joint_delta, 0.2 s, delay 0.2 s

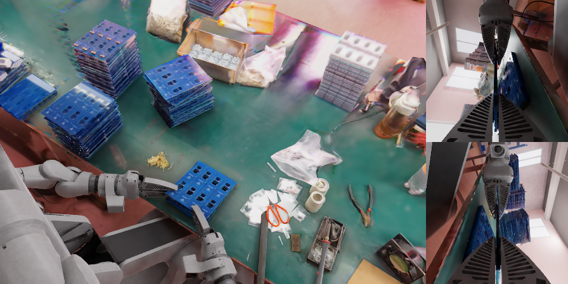R joints -83 -43 -35 -67 -84 51 -46, 366 -44 57, 33 93 -13, 19 7 98, 8. L joints 120 19 2 -89 87 -35 31, 358 64 51, 76 -65 -12, -20 -6 -98, 7. Camera 105 -446 1089, 37 45 -81, 77 -64 0

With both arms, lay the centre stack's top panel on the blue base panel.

R500500500500499500499492 L537521481483499496527523
